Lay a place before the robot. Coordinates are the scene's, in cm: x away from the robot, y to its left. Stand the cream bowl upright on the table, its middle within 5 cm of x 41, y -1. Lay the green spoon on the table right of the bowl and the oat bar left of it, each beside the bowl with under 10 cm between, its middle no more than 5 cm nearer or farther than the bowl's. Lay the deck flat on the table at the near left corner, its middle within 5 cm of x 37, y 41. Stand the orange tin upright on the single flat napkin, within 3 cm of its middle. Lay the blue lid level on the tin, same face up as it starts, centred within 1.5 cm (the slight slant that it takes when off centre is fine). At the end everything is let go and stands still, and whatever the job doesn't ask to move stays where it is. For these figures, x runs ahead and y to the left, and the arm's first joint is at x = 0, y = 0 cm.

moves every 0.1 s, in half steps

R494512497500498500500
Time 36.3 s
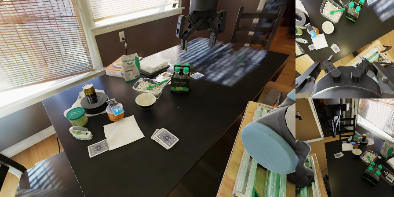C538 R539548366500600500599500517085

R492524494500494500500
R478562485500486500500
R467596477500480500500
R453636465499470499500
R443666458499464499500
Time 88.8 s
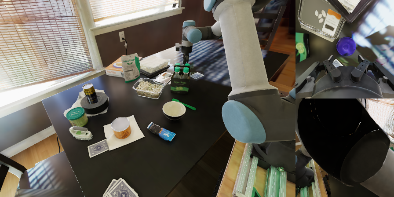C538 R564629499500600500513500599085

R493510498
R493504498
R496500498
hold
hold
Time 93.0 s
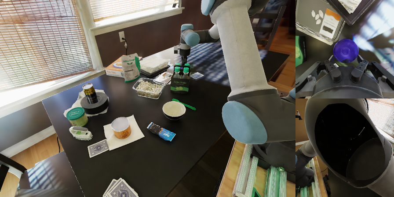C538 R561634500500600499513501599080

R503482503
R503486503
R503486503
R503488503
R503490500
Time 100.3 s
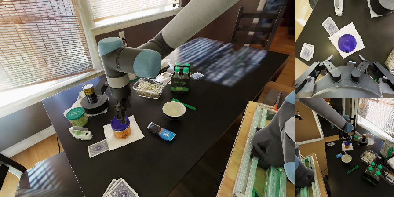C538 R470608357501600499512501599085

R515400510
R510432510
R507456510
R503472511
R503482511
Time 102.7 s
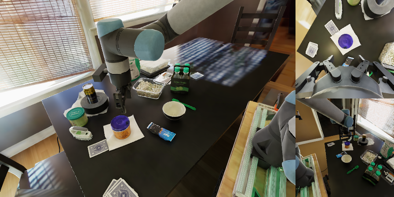C538 R472597359500600500513500599085

done
